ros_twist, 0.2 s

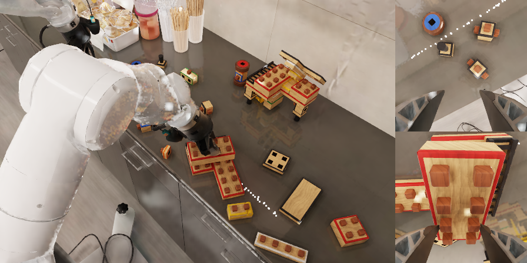R 526 -101 95, 45 -22 -86, 52 85 5, 45. L 450 409 130, 26 1 -97, -46 -88 -13, 43. Camera 133 -458 807, 42 46 -78, 74 -67 0

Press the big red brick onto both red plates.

right_twist: {linear: {x: -0.004, y: 0.001, z: -0.028}, angular: {x: -0.08, y: 0.04, z: 0.08}}
right_gripper: {position: 0.000}
left_twist: {linear: {x: 0.000, y: 0.000, z: 0.000}, angular: {x: 0.00, y: 0.00, z: 0.00}}
left_gripper: {position: 0.044}
